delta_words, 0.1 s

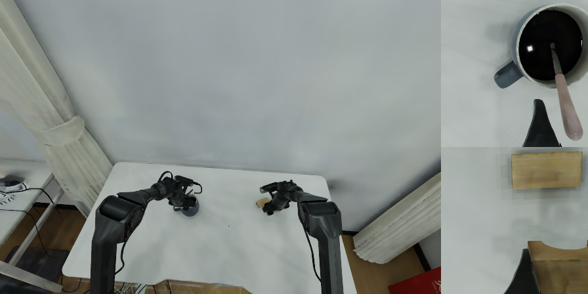R 252 984 493, -4 100 9, 92 0 39, 60. L -164 909 479, 7 98 18, 93 0 -36, 44. Camera 1036, 0 74 67, 100 0 0

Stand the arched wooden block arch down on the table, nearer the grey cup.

R up 9 near 6 tipnear 1 cw 1 close 16 L right 0 open 1
